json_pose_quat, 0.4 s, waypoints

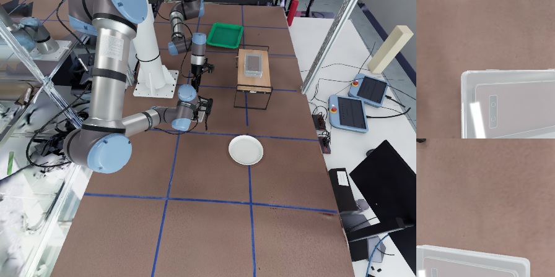R 308 -318 77, 7 42 -91, -15 -89 -42, 50. L 280 -153 78, -6 -42 -91, -15 -89 42, 49. Camera 418 -1109 991, -3 56 -83, 100 7 1
{"right": {"position": [0.308, -0.318, 0.077], "rotation": [0.215, -0.973, 0.083, -0.020], "gripper": 0.050}, "left": {"position": [0.280, -0.153, 0.078], "rotation": [0.217, 0.973, -0.081, -0.015], "gripper": 0.049}}

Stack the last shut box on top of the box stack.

{"right": {"position": [0.311, -0.310, 0.026], "rotation": [0.216, -0.973, 0.082, -0.020], "gripper": 0.049}, "left": {"position": [0.279, -0.160, 0.026], "rotation": [0.217, 0.973, -0.080, -0.015]}}
